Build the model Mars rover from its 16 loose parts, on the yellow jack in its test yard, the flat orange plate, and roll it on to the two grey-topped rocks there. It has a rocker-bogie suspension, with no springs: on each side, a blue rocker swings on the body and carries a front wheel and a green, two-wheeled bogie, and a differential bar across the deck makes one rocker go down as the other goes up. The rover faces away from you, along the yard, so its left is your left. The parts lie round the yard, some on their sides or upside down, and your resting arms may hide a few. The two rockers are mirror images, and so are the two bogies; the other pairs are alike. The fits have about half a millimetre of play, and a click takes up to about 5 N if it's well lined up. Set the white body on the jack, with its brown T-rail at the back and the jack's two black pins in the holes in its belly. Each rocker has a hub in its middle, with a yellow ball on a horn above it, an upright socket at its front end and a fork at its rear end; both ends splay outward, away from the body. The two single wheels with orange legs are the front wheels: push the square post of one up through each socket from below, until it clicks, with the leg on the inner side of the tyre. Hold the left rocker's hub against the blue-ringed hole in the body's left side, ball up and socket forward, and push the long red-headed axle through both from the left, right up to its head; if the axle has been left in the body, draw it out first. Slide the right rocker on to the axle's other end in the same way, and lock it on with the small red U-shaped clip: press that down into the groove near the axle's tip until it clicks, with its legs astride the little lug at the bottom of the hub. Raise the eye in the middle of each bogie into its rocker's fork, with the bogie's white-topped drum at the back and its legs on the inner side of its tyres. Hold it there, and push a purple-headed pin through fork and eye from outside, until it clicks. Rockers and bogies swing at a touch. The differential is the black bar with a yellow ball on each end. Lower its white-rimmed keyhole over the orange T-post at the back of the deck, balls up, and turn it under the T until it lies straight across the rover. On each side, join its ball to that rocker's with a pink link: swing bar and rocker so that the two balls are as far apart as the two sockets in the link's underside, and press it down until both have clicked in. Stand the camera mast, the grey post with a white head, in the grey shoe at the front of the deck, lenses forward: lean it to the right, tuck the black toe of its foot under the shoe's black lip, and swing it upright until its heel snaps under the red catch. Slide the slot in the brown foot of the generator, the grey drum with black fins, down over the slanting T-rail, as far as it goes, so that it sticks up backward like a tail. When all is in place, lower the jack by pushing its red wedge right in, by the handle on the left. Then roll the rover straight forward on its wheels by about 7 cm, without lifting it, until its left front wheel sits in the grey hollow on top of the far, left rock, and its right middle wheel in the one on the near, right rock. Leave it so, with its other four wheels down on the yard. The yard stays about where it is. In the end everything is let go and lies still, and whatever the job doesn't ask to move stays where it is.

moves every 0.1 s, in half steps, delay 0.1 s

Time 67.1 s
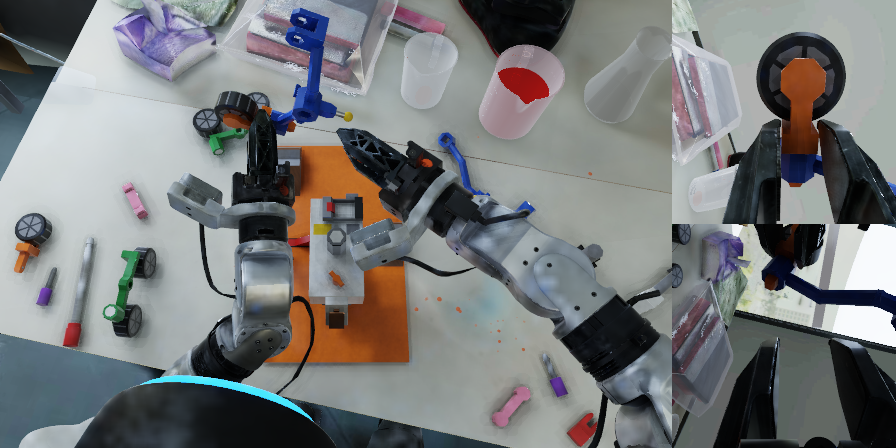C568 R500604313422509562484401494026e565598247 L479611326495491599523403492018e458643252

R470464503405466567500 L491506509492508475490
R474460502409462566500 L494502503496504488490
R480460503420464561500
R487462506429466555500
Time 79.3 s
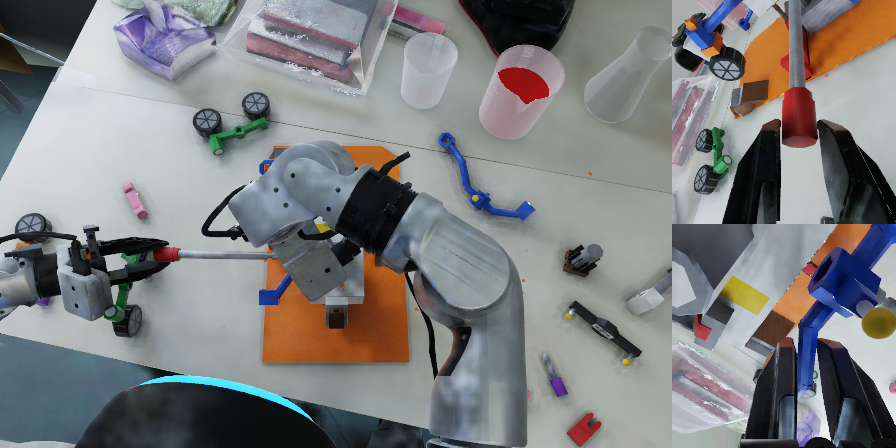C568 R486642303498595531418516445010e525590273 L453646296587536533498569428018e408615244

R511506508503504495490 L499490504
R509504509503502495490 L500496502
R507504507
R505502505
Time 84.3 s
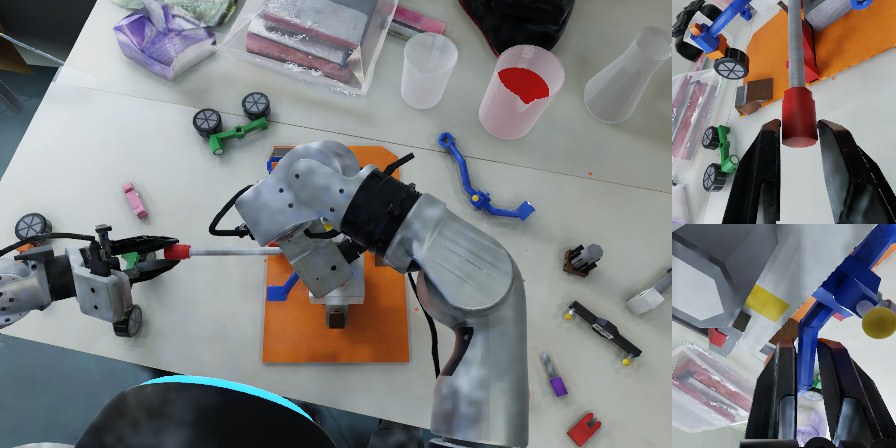C568 R488643304500595532418518446010e526591273 L456645296582542538498570429018e406608241

L498496502
L498496502
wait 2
L501496504
L501494504
L498496502
L498498502
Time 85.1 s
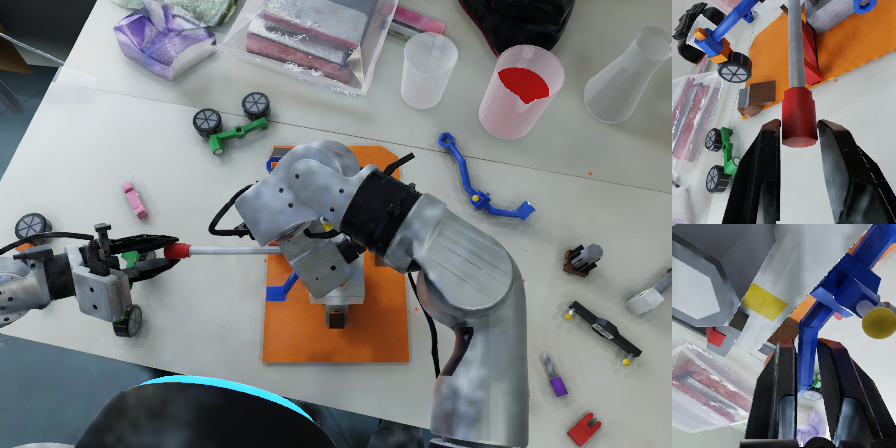C568 R488643304500595532418518446010e526591273 L457644296583541538498571429018e406607241

hold
hold
L496502503
L496502503
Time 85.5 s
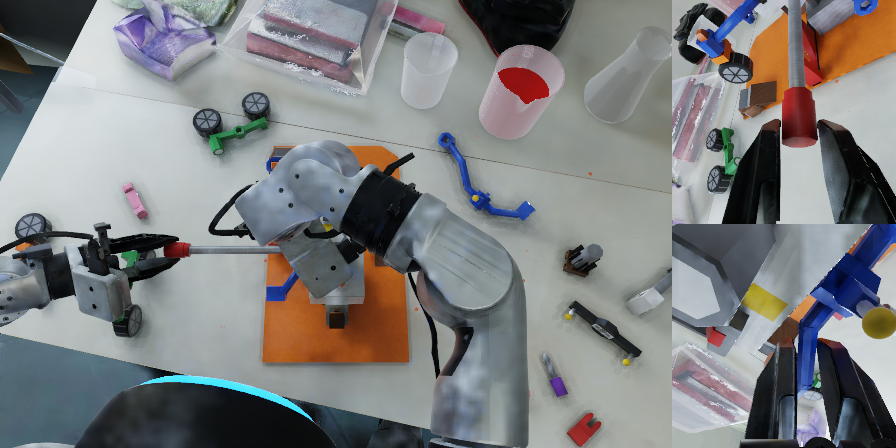C568 R488643304500595532418518446010e526591273 L457643296583541538498571429018e406607241

L496502503
hold
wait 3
L502508500499502496490
L502516498500504490490
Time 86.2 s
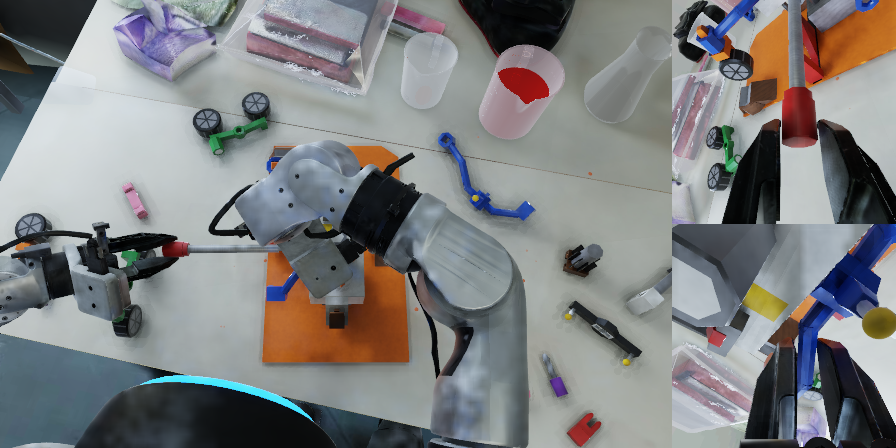C568 R488643304500595532418518446010e526591273 L456644297582541539498571429018e406608241

L502516498499504490490
L502510500
L502502500
L504498499
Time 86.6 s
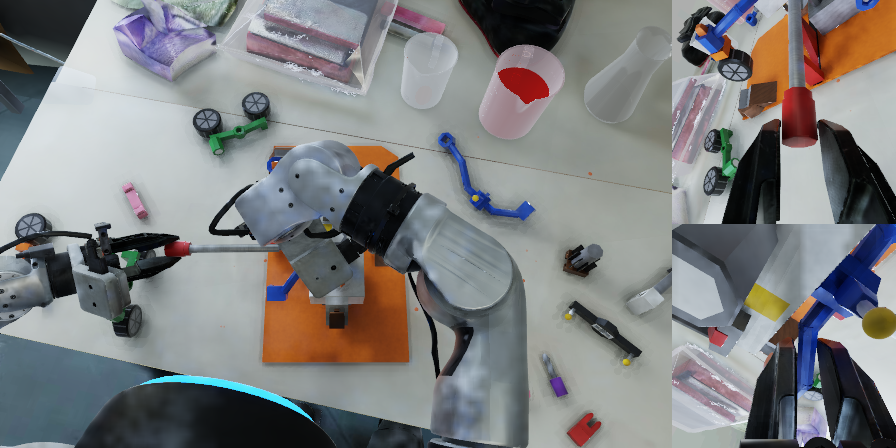C568 R488643304500595532418518446010e526591273 L456645297585538538500571429018e407612242

L504496497
L503494495
L503496493
L503498493
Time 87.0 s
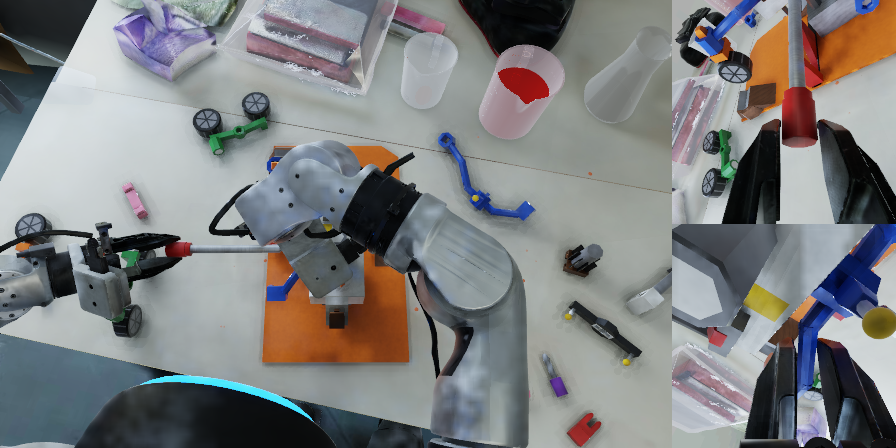C568 R488643304500595532418518446010e526591273 L457645297585538537500570429018e407611242

L503500493
L503502495
L504504497
L502506502
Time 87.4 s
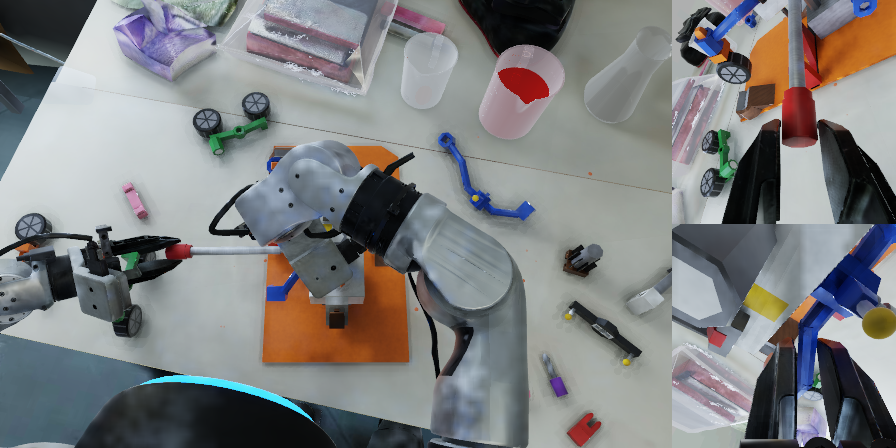C568 R488643304500595532418518446010e526591273 L457645296585537538501570429018e407611241

L506502501
L510500499
L512500498
L514500498
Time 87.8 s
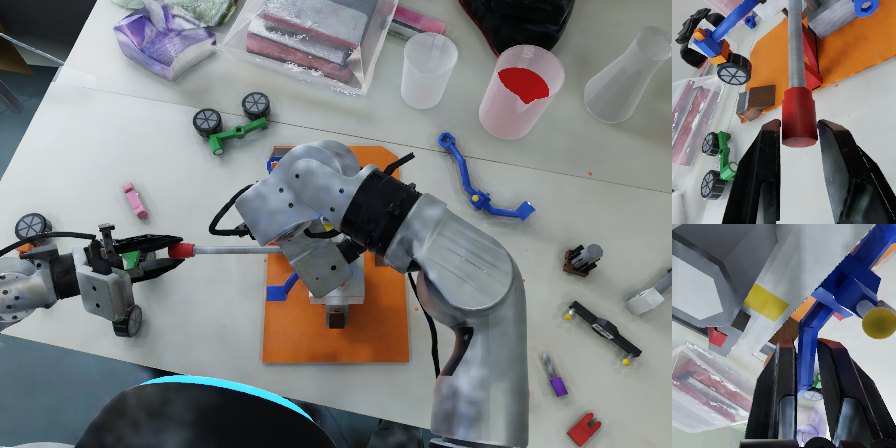C568 R488643304500595532418518446010e526591273 L458645296585538537500570429018e407611242

L510500499
L506500499
hold
hold
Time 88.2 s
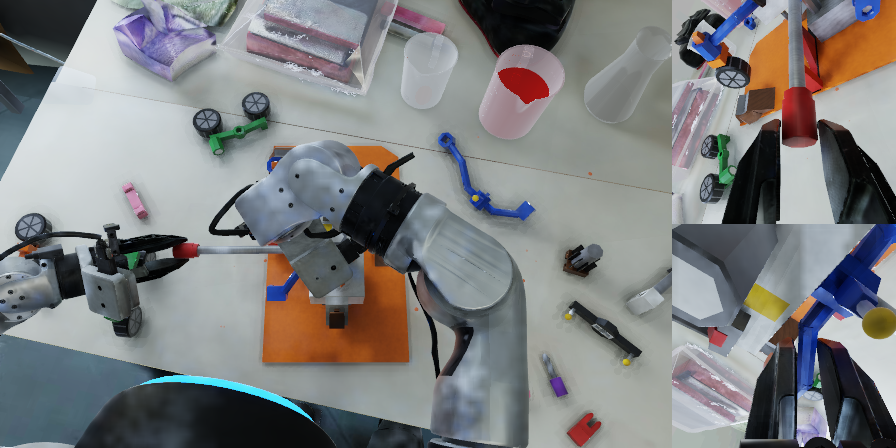C568 R488643304500595532418518446010e526591273 L459645296585538537500570429018e407611242

R500500498498500500490 L508498499
L514496498
L516496500500502502490
L514496498
L512498498
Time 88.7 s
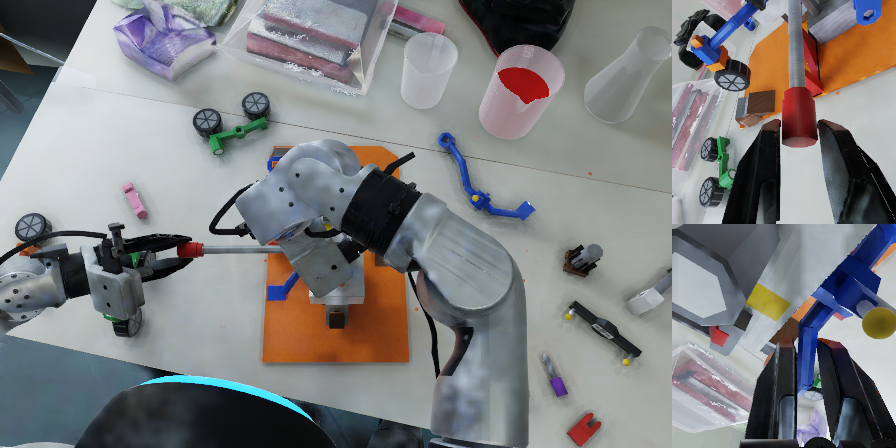C568 R488643304500595532418518446010e526590273 L460645297585538537500570428018e407611242

L514498498
L516498498
L518500499
L520498499
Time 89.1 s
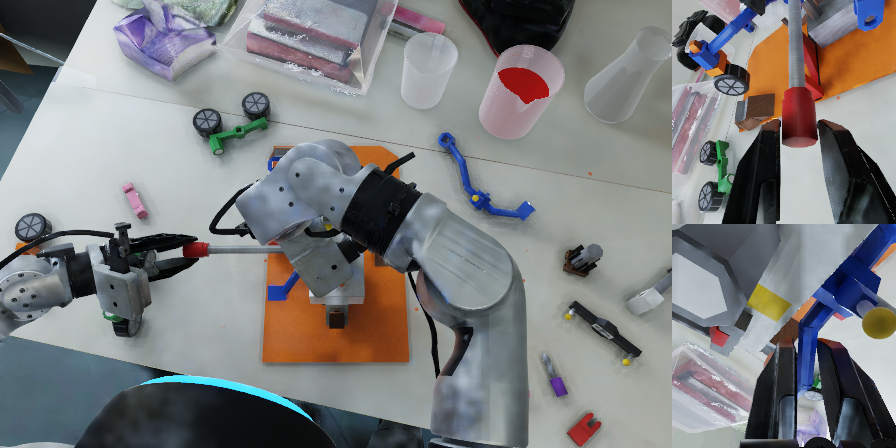C568 R488643304500595532418518446010e526590273 L462645297584539537499570428018e407611242

L518500497
L518500497
L518498497
L518498497
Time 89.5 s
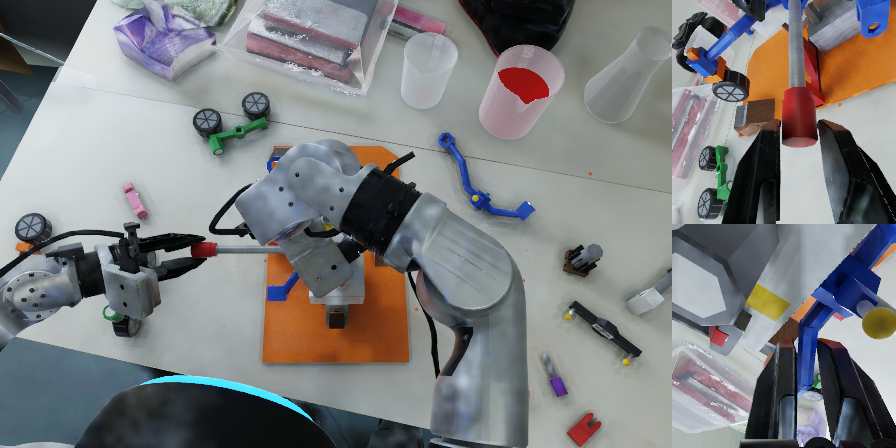C568 R488643304500595532418518446010e526590273 L465644297584539537499570428018e407611242

L518500497
L520500499
L518500497
L520500497
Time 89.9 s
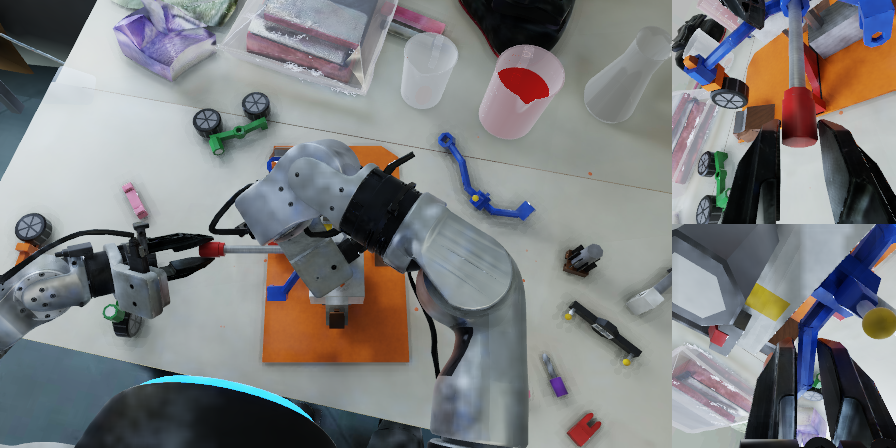C568 R488643304500595532418518446010e526590273 L467644297584539537499570428018e407611243

L520498497
L518500497
L518500497
L520500497
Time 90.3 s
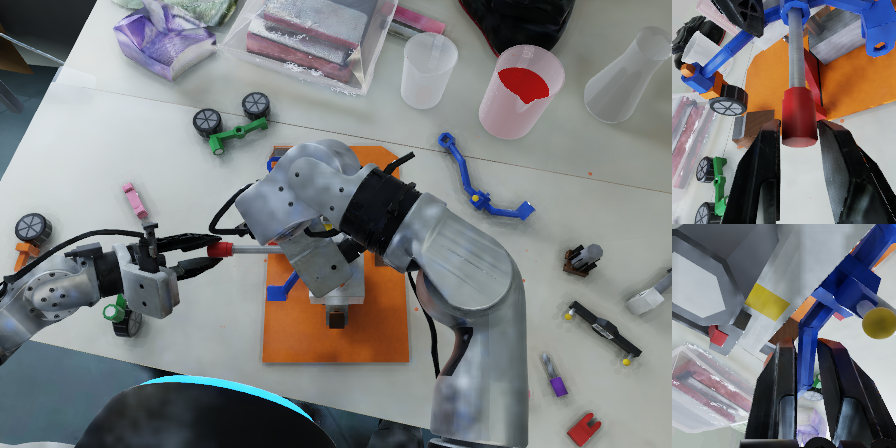C568 R488642304500595532418518446010e526590273 L470644297584539537499570428018e407612243

L520500497
L520500497
L520498497
L518500497
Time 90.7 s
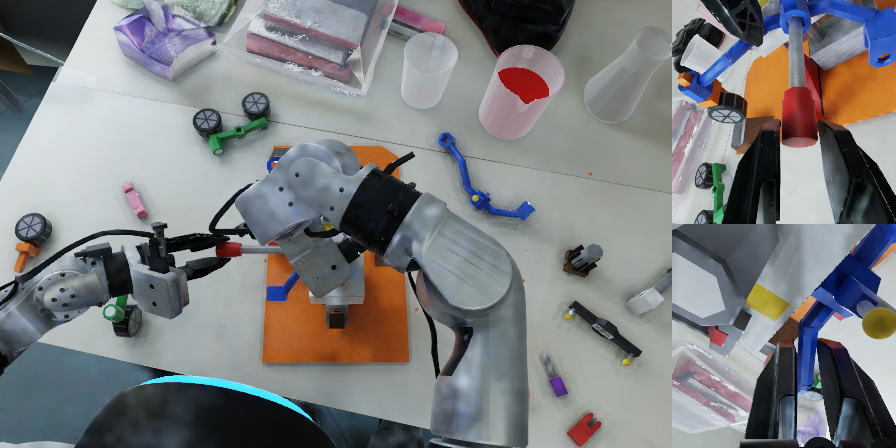C568 R488643304500595532418518446010e526590273 L472644297584539537499570428018e408613244

L518500497
L520500497
L518500497
L520500497
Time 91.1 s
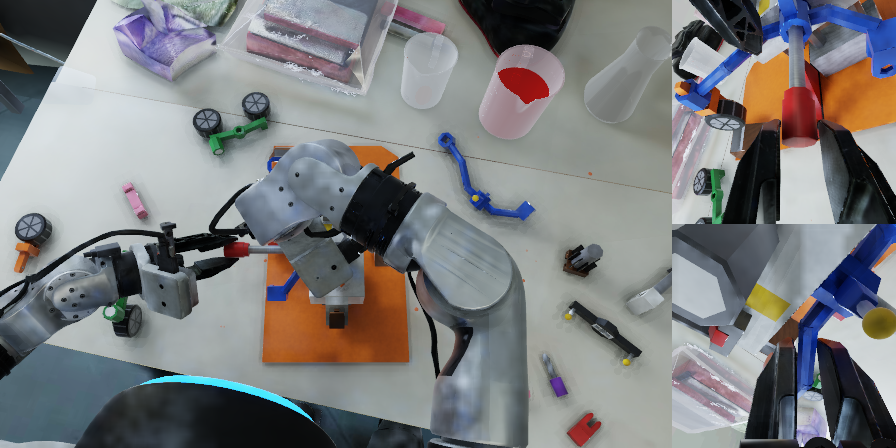C568 R488643304500595532418518446010e526590273 L475644297584539537499570428018e408613244

L520498497
L520498497
L520498497
L522500497
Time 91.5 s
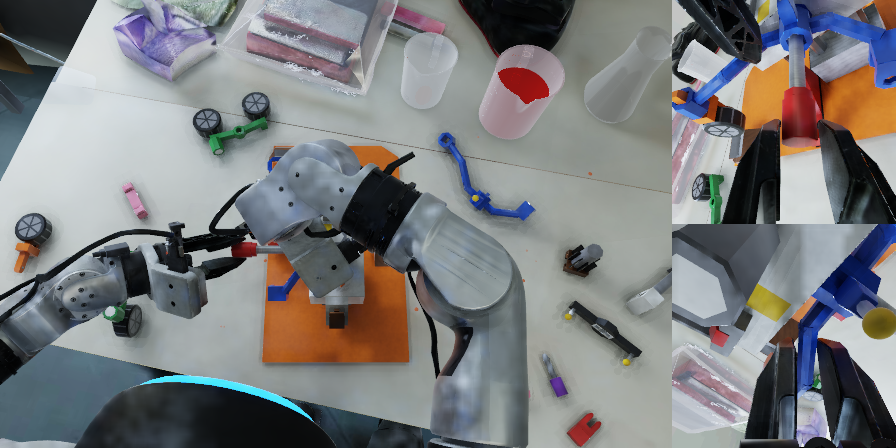C568 R488643304500595532418518446010e526590273 L477644297584539537499570428018e408614245

L520500497
L520498497
L520498497
L520498497
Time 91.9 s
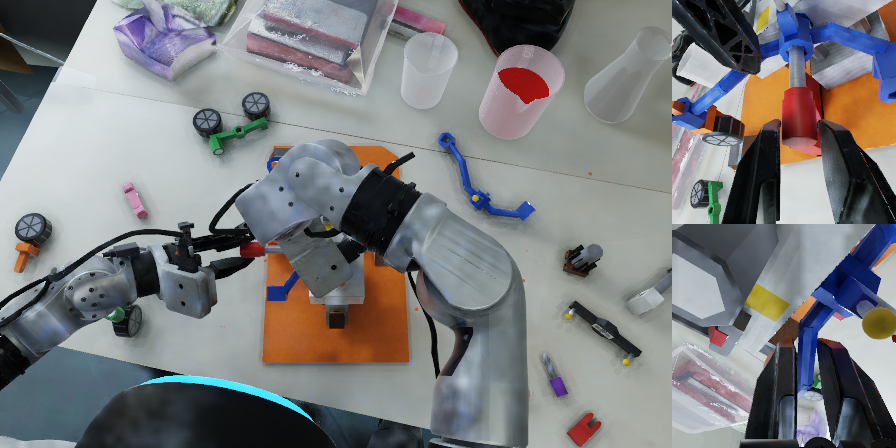C568 R488643304500595532418518446010e526590273 L480645297584539537499570428018e409615246

L520498497
L522500497
L520500497
L520498497
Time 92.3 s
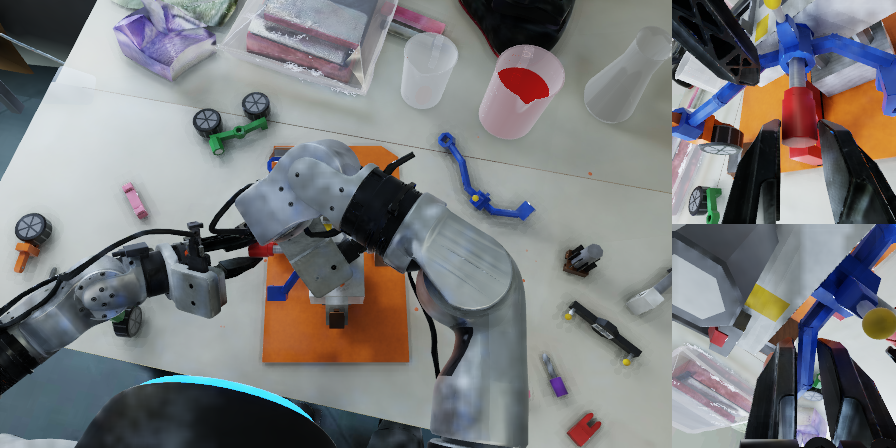C568 R488643304500595532418518446010e526590273 L482645297584539537500570428018e410617247

L520498497
L520500497
L520498497
L520500497
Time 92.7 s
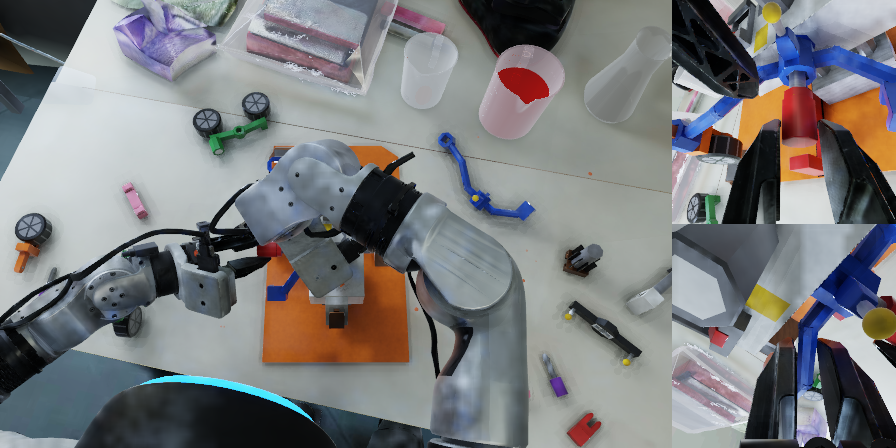C568 R488643304500595532418518446010e526590273 L485645297584539537500570428018e411618247

L519500495
L514500496
L510498497
L508498497
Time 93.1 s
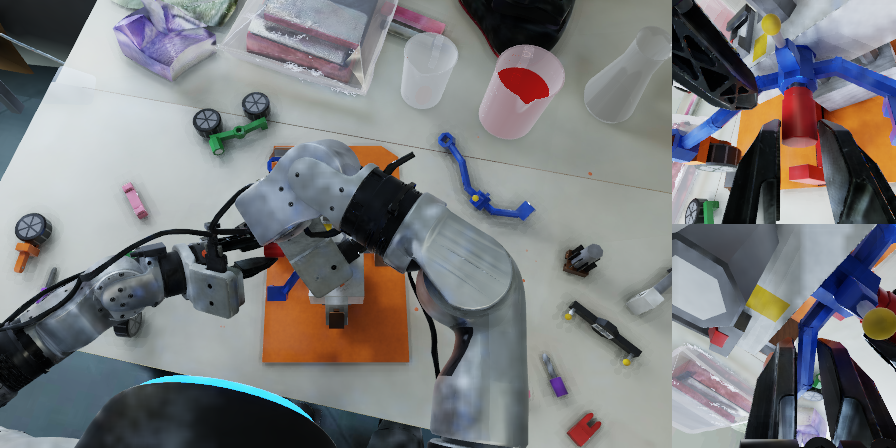C568 R488643304500595532418518446010e526590273 L487645297584539537500569428018e411619248

L506498497
L506498497
L506498497
L506498497
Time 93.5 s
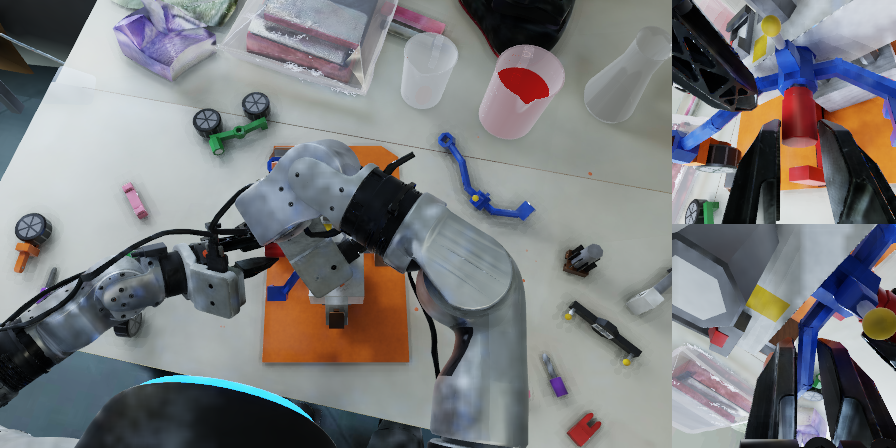C568 R488643304500595532418518446010e526590273 L487644297584539537500570428018e411619248

L504498497
L504498497
L502500498
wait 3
L504500497
L506500499
L506500499
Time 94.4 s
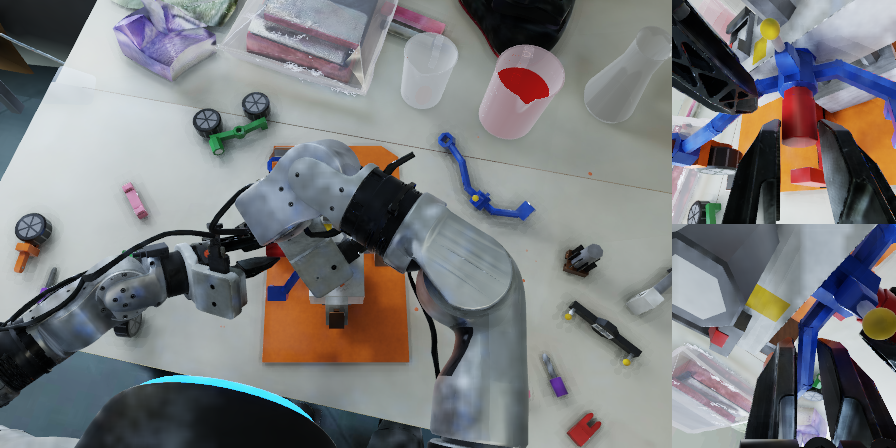C568 R488643304500595532418518446010e526590273 L487644297584539537499570429018e412619248

L504500499
hold
hold
R500502500494500501490
R500504500490500500490
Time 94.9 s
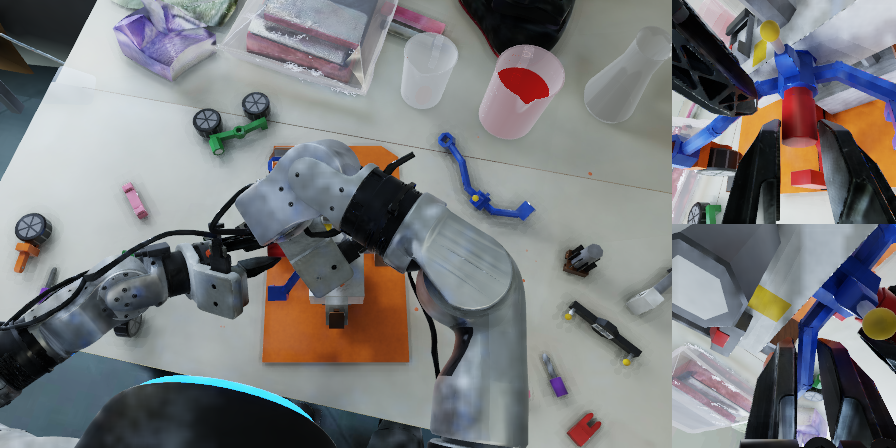C568 R488643304500595532418518446010e525590273 L488644297585538537499570429018e412620249

R500506500486500500490
R500506500486500498490
R500506500484498500490
R500506500484498500490
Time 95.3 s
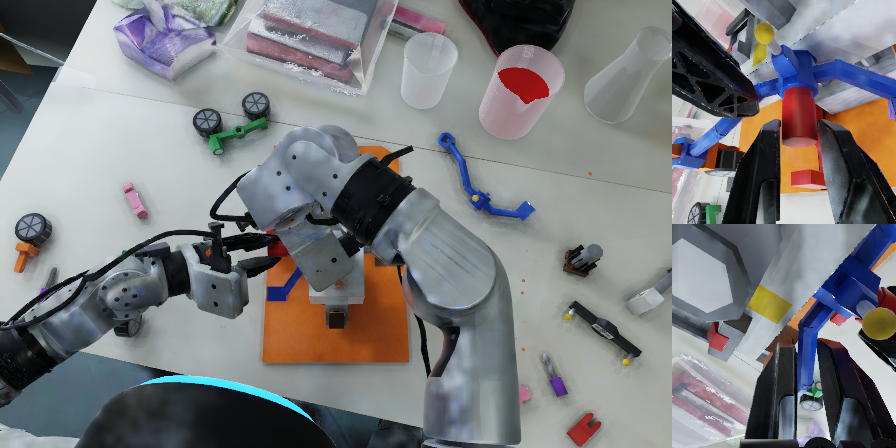C568 R488643304500597524418514445010e522590273 L488644297584538537499570429018e412620249

R500504500490500500490
hold
hold
hold
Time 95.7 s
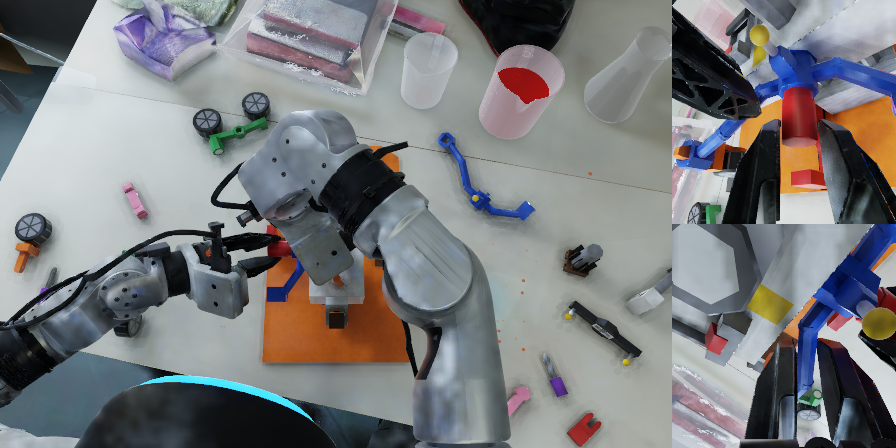C568 R488644304500598519417511445010e519589273 L488644297584538537499570429018e412620249

R500500500500500500514 L502500498500500500514
R500500500500500500514 L502500498500500500514
R500500500500500500511 L502500500500498500510
L497502505
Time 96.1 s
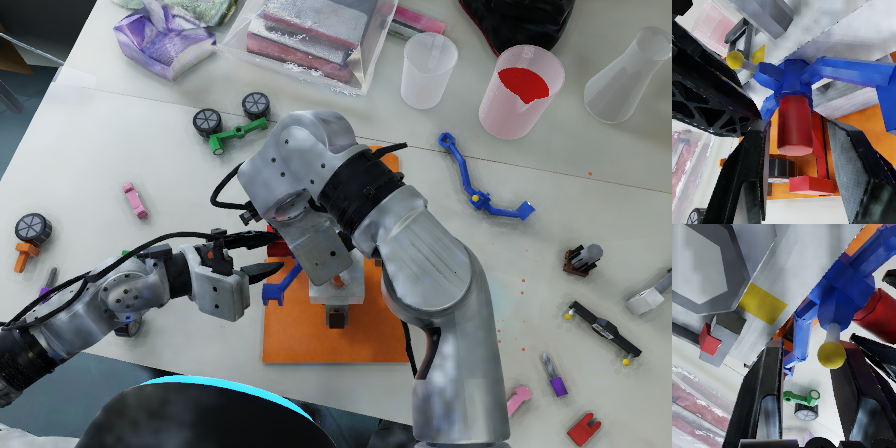C568 R488644304499598518418510444022e518589273 L488644296585538536499570429029e412620249

R502500502 L497502505
L496502503
L496502503
hold
